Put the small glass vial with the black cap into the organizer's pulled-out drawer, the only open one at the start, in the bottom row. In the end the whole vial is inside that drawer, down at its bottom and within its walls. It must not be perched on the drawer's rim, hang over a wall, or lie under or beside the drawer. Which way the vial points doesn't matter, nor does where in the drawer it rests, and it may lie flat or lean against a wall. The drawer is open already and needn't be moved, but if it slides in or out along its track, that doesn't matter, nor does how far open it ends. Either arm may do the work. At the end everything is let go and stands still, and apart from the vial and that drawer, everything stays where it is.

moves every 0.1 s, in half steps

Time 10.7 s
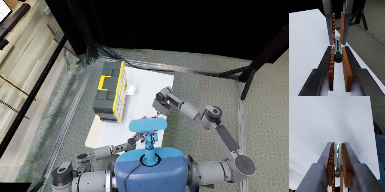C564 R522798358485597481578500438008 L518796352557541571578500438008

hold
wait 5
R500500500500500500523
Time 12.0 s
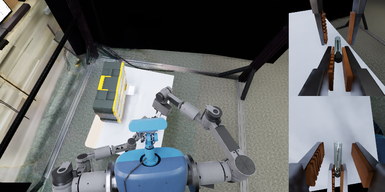C564 R523798358485597481578500438031 L519796352557541571578500438008

R523466510502500502500
R549456500507500507500 L493492503504502511500
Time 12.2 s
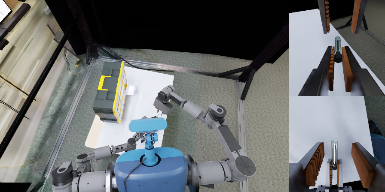C564 R525794358483597482579502438031 L518796352557541571578502437008

R542470493507500505500 L494492501502502511500
R559466490507502507500 L493490503502502514500
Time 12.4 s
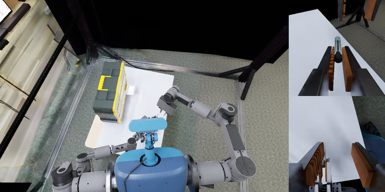C564 R530790357481597485578506438031 L518795353555543571577506436008

R563464475510500514500 L478480519510508538500
R574472472512502514500 L466468533511512551500
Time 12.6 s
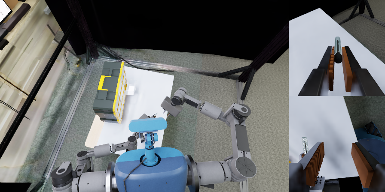C564 R537786353476596488578512439031 L514793355550549571572523434008

R555484477508502510500 L450462556514514559500
R537490484505500505500 L438458576517514568500
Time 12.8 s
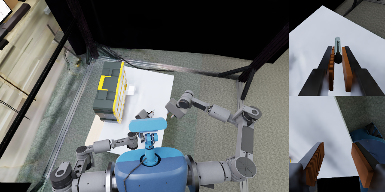C564 R542785351473596491578516439031 L509789362541556572559543432008

R516494491 L432460590515512564500
R506498499 L431462595514512559500
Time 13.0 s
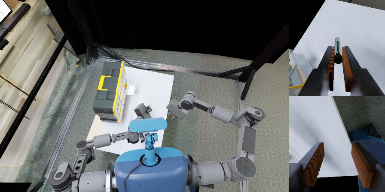C564 R543785350473596491578517439031 L501785372531561573543560432008

L428470599513512553500
L430472599512510549500
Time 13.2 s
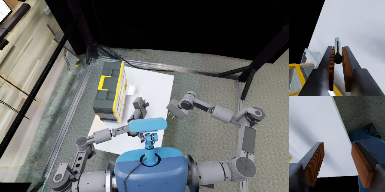C564 R543785350473596491578517439031 L493782383521562575527570434008

L428480601510508544500
L430486599510508538500
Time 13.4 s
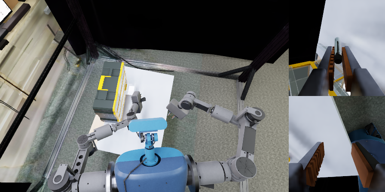C564 R543784350473596491578517439031 L485780394514562577512576436008

L429494595509506532500
L431500592505506527500
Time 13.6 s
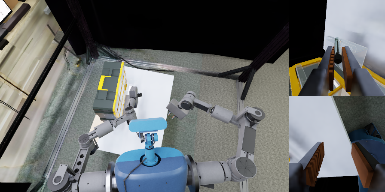C564 R543785350473596491578517439031 L477780404508562578501579438008

L442506575503504519500
L453512559503502509500
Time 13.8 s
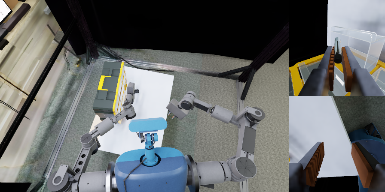C564 R543785350473596491578517439031 L471781412506561579496579439008

L469512539
L477510524502500502500
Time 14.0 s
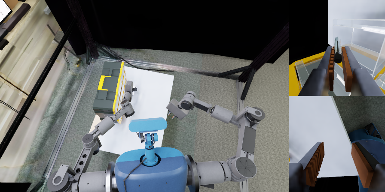C564 R543785350473596491578517439031 L468782416505561579494580440008

L490506510
hold
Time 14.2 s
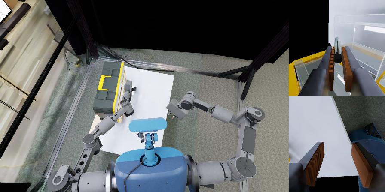C564 R543785350473596491578517439031 L467782416505560580494580440008

hold
hold
L496516499
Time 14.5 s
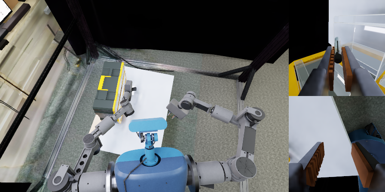C564 R543785350473596491578517439031 L467782416505560580494580440008

L492532501
L492540499500502500500
